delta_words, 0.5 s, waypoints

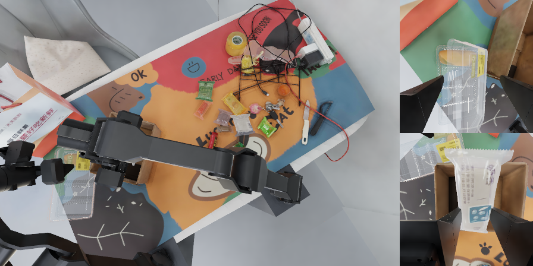R -216 597 85, -30 95 7, 24 1 97, 38. L -407 632 39, 29 92 24, 95 -31 4, 86. Camera 751, 0 98 22, 100 0 0

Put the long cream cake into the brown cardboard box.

R left 3 down 52 near 11 tipnear 2 tipright 6 close 2 L right 0 tipaway 0
